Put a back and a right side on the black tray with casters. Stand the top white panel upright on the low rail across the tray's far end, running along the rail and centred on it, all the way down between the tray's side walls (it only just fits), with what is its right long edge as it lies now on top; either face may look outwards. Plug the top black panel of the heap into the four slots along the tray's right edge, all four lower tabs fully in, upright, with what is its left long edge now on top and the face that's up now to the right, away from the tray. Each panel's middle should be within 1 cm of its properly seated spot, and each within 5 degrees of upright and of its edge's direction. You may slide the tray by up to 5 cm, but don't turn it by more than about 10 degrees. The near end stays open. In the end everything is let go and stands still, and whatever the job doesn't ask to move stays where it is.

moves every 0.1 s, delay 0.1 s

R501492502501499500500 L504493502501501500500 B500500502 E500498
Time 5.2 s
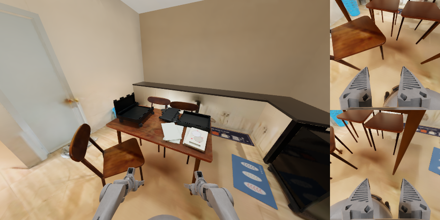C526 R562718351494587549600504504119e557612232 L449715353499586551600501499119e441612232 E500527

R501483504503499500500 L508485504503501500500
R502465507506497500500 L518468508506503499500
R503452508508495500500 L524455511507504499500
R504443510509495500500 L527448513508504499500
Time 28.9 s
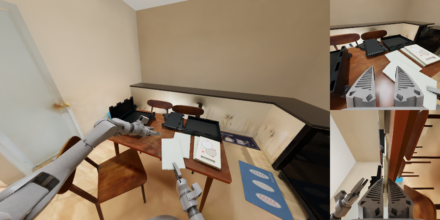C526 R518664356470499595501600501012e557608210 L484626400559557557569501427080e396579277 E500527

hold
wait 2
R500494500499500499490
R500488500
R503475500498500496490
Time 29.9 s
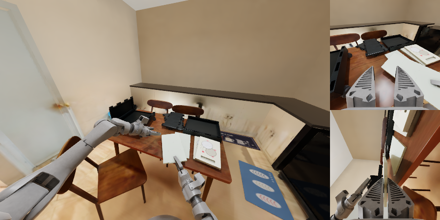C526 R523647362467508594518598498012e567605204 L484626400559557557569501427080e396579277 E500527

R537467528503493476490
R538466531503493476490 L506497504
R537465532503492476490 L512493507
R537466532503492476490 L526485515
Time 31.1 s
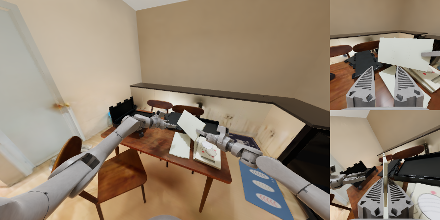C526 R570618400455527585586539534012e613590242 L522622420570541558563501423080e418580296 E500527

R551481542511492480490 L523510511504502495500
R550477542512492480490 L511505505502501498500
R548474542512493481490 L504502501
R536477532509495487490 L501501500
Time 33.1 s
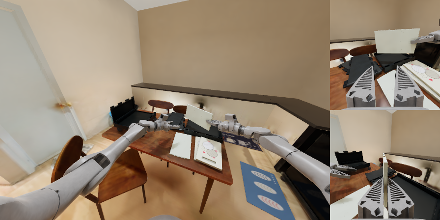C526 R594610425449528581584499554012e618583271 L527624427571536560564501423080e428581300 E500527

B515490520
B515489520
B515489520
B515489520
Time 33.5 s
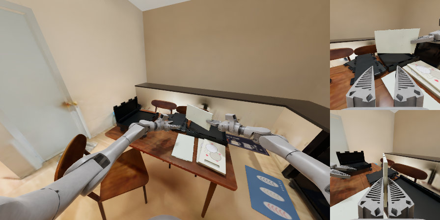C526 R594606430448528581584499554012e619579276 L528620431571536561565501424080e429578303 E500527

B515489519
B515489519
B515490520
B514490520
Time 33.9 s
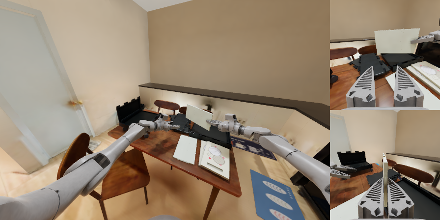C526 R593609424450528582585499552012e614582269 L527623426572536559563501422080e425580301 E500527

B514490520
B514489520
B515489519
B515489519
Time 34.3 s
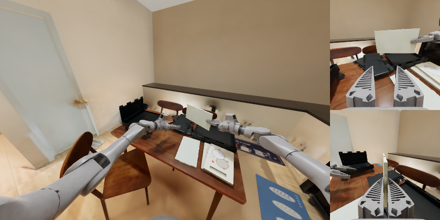C526 R593612421450528582585499553012e614585267 L526626423572536559563501422080e425584298 E500527

B515489519
B515489520
B515489520
B515489520
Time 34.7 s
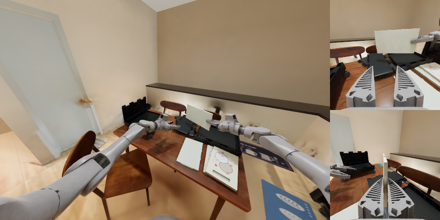C526 R594607425449528582585499553012e616581271 L527622427572536560563501423080e426579301 E500527

B515489520
B514489520
B514489520
B514489520
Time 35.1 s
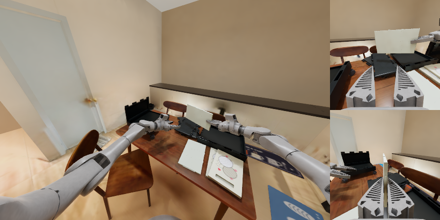C526 R596607425449528582585499553012e618581271 L529622427572536560564501423080e428579301 E500527

B515489520
B515489519
B515489519
B515489519
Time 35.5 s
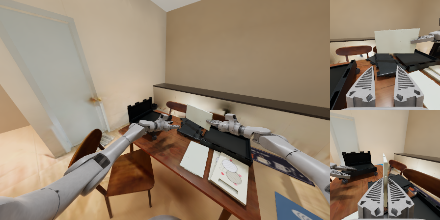C526 R593612430449528582585499553012e615585275 L526626432572536560563501423080e425583306 E500527

B514489520
B514489520
B514489520
B514489520
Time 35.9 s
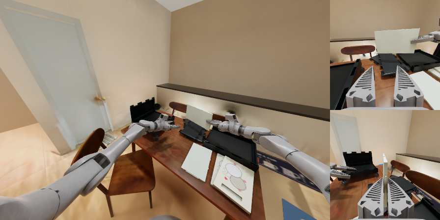C526 R597604424449528582585499553012e619577270 L530618427572536560563501423080e429575300 E500527

B515489520
B515489520
B515489519
B515489519
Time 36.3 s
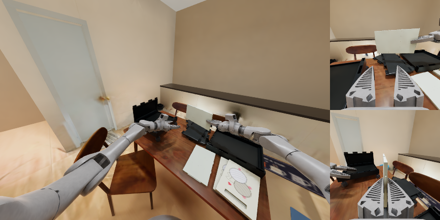C526 R594609426450528582585499552012e615582271 L527624428572536559563501422080e426581302 E500527

B514489519
B514489520
B514489520
B514489520
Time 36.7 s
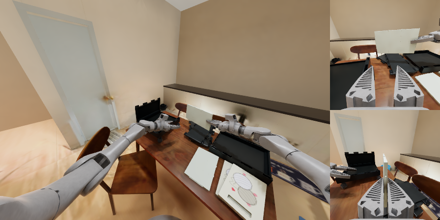C527 R596612426449528581584499554012e620586272 L529627428571536560564501423080e430584301 E500527

B515489520
B515489520
B515489520
B514489519
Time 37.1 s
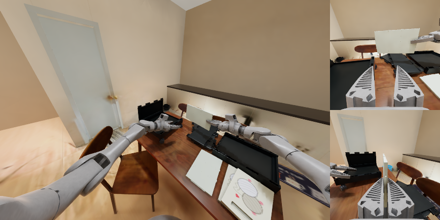C526 R597607426449528581584499554012e620580271 L530621427572536560564501423080e430579300 E500527

B514489520
B514489519
B514489520
B514489520
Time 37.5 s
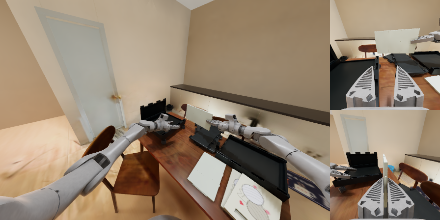C526 R595609424450528582585499552012e616582269 L528623426572536559563501422080e426581301 E500527

B514489520
B514489520
B514489520
B514489520
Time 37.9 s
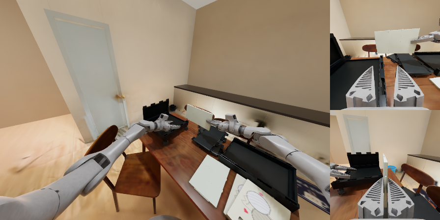C526 R596609427450528582585499553012e617582272 L529623429572536559563501423080e428580303 E500527

B515489519
B515489519
B515489519
B514489520
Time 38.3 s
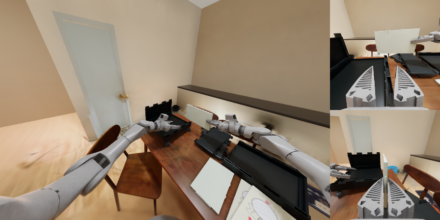C526 R596609427449528581585499553012e619583273 L529624429572536560564501423080e429581302 E500527

B514489520
B514489520
B514489520
B514489520
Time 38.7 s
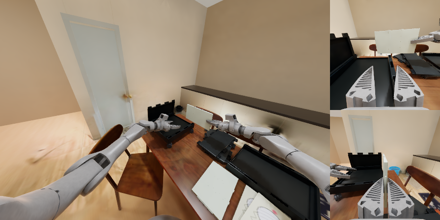C526 R593608428449528581585499553012e616581274 L527622430572536560564501423080e426580304 E500527

B514489520
B514489520
B514489519
B514489519
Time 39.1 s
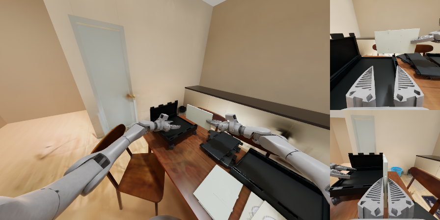C526 R594608423449528582585499553012e616582269 L528623425572536560563501423080e427580299 E500527

B514489519
B514488520
B514488520
B514488520
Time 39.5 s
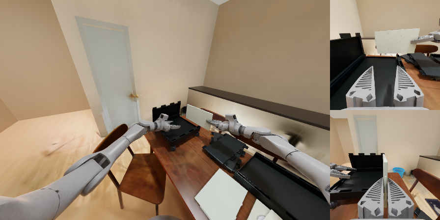C525 R595604429449528581585499553012e618577275 L529618431572536560564501423080e428575304 E500527

B514489520
B514489520
B514489520
B510491514
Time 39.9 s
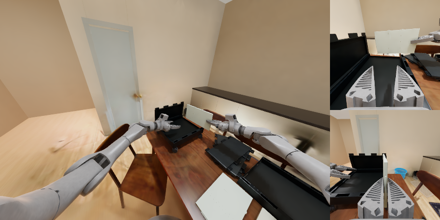C526 R593609426449528581585499553012e616582271 L527623428572536560564501423080e427580301 E500527

B507494508
B504496504
hold
hold
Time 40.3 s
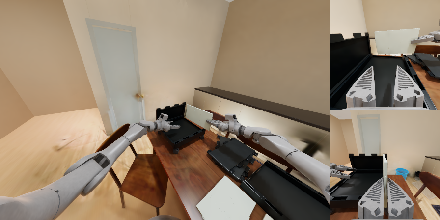C526 R600610425450528582585499552012e621583271 L533624428572536559563501422080e431581302 E500527

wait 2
R499501504501500501490
R499502507
R496504514503500502490
R494504520504501502490
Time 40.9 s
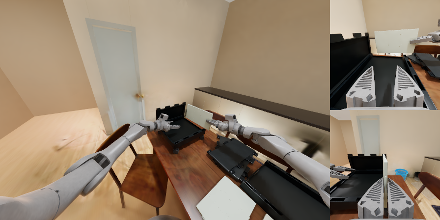C526 R600611428450525583586499552012e618585274 L533624428572536559563501422080e431581302 E500527

R493504523505501503490
R493502525506501503490
R493503522504500503490
R492502518503500502490
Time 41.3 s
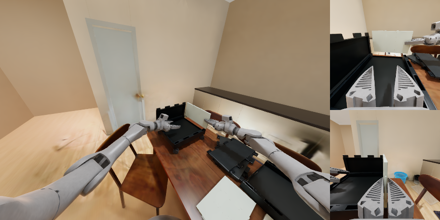C526 R598613436451519585587499550012e610587282 L533624428572536559563501422080e431581302 E500527

R494502514
R494504509
R495503506
R495502504
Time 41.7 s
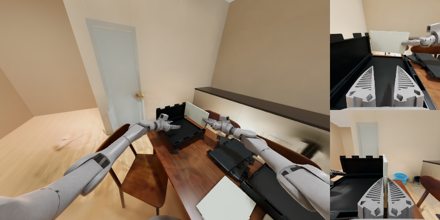C526 R598614440452517586587499549012e605587288 L533624428572536559563501422080e431581302 E500527

R496502502
R497502501
R497501500
R496501500
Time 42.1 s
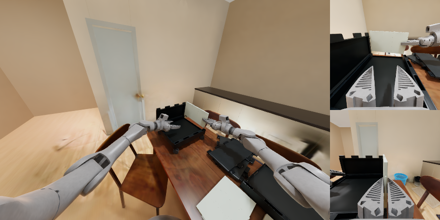C526 R597615441452516586587499549012e604587289 L533624428572536559563501422080e431581302 E500527

R496501500
R497502500
R498501500
hold
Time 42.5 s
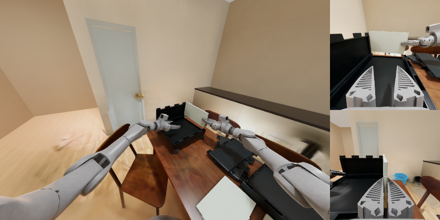C526 R597615441451517585587499550012e604587289 L533624428572536559563501422080e431581302 E500527

hold
R499502500
R499503500
R499505501
R499507501
R500507500
R500507500
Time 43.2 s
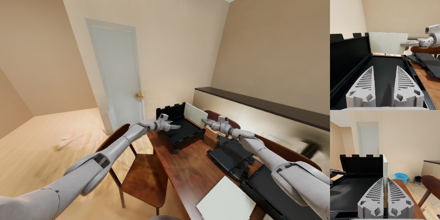C526 R596617441451517585587499550012e603587290 L533624428572536559563501422080e431581302 E500527

R500505499
R501502498
R502502498
R503503498
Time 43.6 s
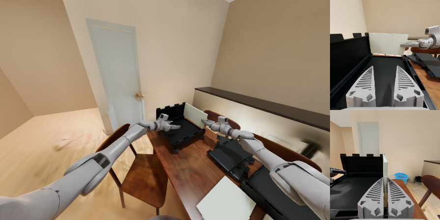C526 R596618441451517585586498550012e602587291 L533624428572536559563501422080e431581302 E500527

R503502499
R502502499
R502502500
R502503501499501500490
R502503501
R501503501498500499490
R501504502
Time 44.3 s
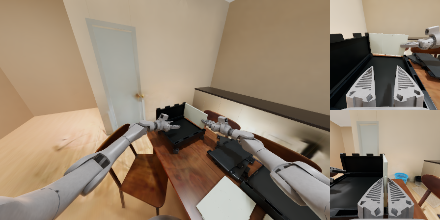C526 R596619440451518585587499550012e602587290 L533624428572536559563501422080e431581302 E500527

R500503502498500499490
R500503503
R499504502498500499490
R500504502
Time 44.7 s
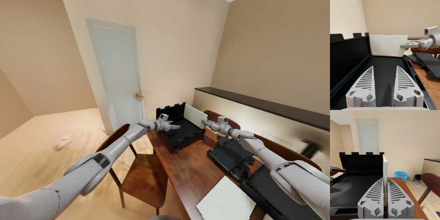C526 R596620441451520585586499550012e602587291 L533624428572536559563501422080e431581302 E500527

R499504502
R500503502
R499502502
R499501502
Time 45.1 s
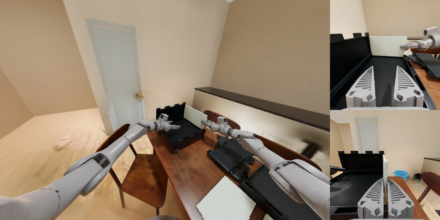C526 R596621441451521585587499550012e602586292 L533624428572536559563501422080e431581302 E500527

R498500501
R498500501
hold
hold
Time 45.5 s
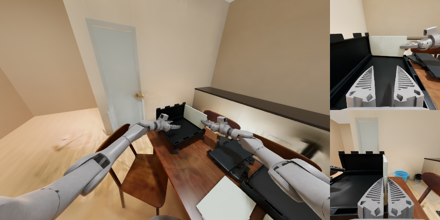C526 R596621441451521585586499550012e602586292 L533624428572536559563501422080e431581302 E500527

hold
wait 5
R501501501
R502502502
R502501502
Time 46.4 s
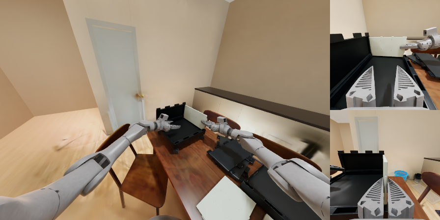C526 R597622442451521585587499550012e601586293 L533624428572536559563501422080e431581302 E500527

R501501502
R501502501
R500503501
R499503501
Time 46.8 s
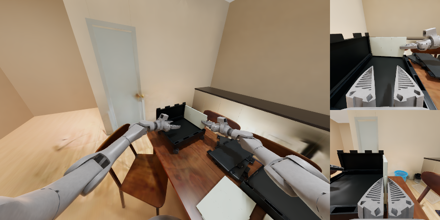C526 R597623442451521585587499550012e600585295 L533624428572536559563501422080e431581302 E500527

R499503500
R499503499
R499503499
R499503499
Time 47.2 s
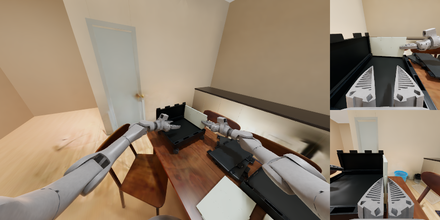C526 R597623442451521585587499550012e599585296 L533624428572536559563501422080e431581302 E500527

R499503499
R499503499
R499503500
R499502500
R499502500
hold
R501502500
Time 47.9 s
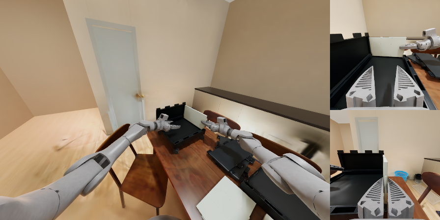C526 R597623442451521585586499550012e598585296 L533624428572536559563501422080e431581302 E500527

R501502500
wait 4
R501502500500500500524
R501502500500500500524
R500501500500500500519
R499496501
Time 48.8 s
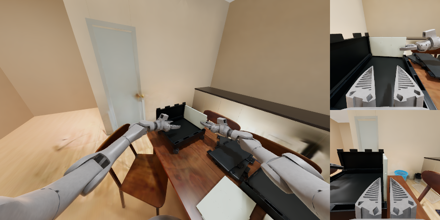C526 R597624442451521585586499550033e598585296 L533624428572536559563501422080e431581302 E500527

R500497501
R502499501
R502500501
hold
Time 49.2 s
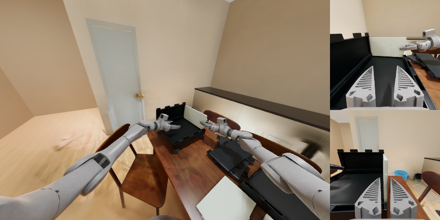C526 R597624442451521585587499550034e598584296 L533624428572536559563501422080e431581302 E500527

hold
hold
hold
hold
R502500496
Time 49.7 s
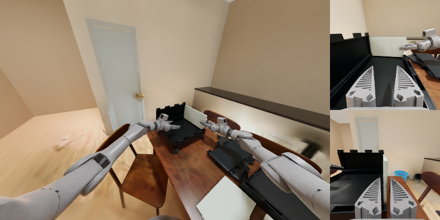C526 R597623442451521585586499550034e599585295 L533624428572536559563501422080e431581302 E500527

R504499493
R511500484500501500506
R515499478500501500506
R516502472499501500507
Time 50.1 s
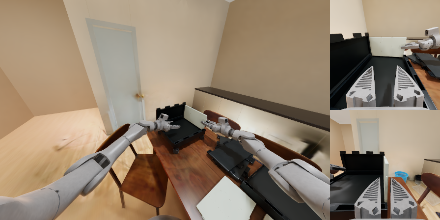C526 R598620437450519585586498551038e604587288 L533624428572536559563501422080e431581302 E500527

R518503471498501500505
R518509467495502499508
R519513465493504498506
R518519461491504497508
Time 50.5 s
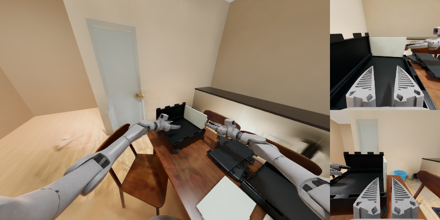C526 R605620426453523585588499548047e615588273 L533624428572536559563501422080e431581302 E500527

R518523459490505497506
R518523458490505496508
R517524457489505496506
R517525457489505496509
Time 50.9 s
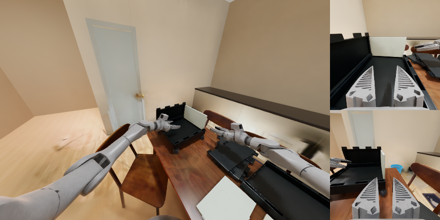C526 R613624412461534586591501541056e626582256 L533624428572536559563501422080e431581302 E500527

R516526456489505497506
R515527456489505497508
R515529455489505496506e507485467
R514530454488505497508e502493468
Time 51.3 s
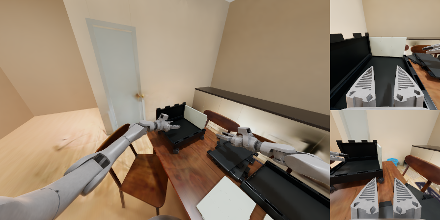C526 R621627398470545584594500534065e632573242 L533624428572536559563501422080e431581302 E500527

R514534452487505498506
R514532452488505497509
R515529454489505497506
R512530461490504498506
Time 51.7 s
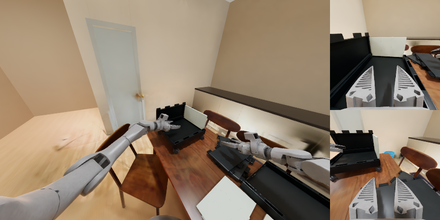C526 R628635383478557579596501526075e633570232 L533624428572536559563501422080e431581302 E500527

R511528469492504498500e495504484
R507525484496502498500e495508493
R503524495
R502521502
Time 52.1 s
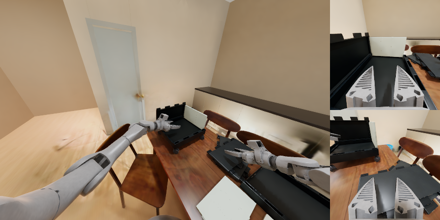C526 R630647374481563576597501524078e632572228 L533624428572536559563501422080e431581302 E500527

R502518505
R502514505
R503510505
R503508504
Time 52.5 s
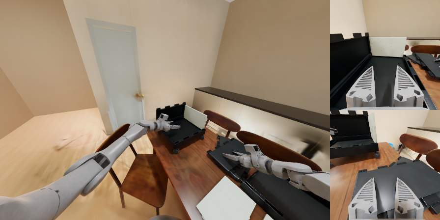C526 R629653375481562576597502524078e631574229 L533624428572536559563501422080e431581302 E500527

R503506503
R503506501
R503506499
R503506497
